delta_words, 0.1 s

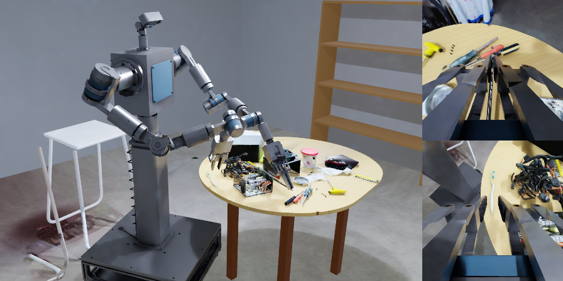R 22 779 1767, -15 86 49, 95 -1 32, 24. L 361 830 1663, 38 77 -52, -88 11 -47, 4. Camera 883, 0 34 94, 100 0 0

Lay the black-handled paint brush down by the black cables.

R open 2 L right 2 up 8 away 1 tipaway 0 close 4
